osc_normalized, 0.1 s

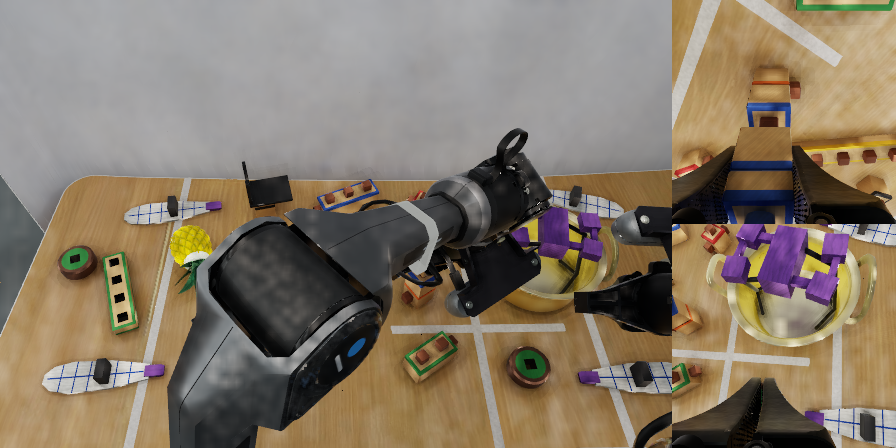R 227 -251 155, 48 21 -85, 9 -98 -19, 2. L 320 -73 103, 28 19 -94, -55 83 0, 31. Camera -51 43 661, 60 0 -80, 0 -100 0

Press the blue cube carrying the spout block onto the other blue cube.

[0.000, 0.000, 0.000, 0.000, 0.000, 0.000, 0.94, 0.000, -0.001, -0.009, 0.000, 0.000, 0.000, 0.62]
